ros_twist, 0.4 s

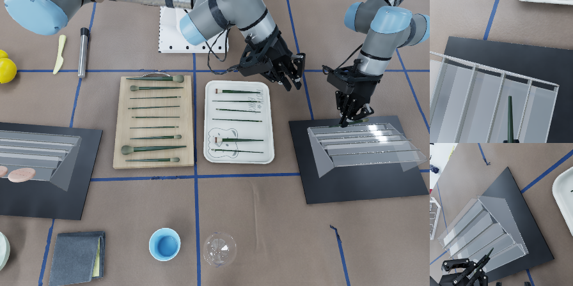R 411 261 197, 34 61 -72, -34 -64 -69, 27. L 471 448 84, 44 -5 -90, -86 -29 -41, 7. Camera 847 -13 808, -40 8 -91, 6 100 6

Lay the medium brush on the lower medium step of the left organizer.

right_twist: {linear: {x: 0.000, y: 0.000, z: 0.000}, angular: {x: 0.00, y: 0.00, z: 0.00}}
right_gripper: {position: 0.027}
left_twist: {linear: {x: -0.003, y: 0.059, z: 0.039}, angular: {x: 0.25, y: -0.29, z: -0.21}}
left_gripper: {position: 0.000}
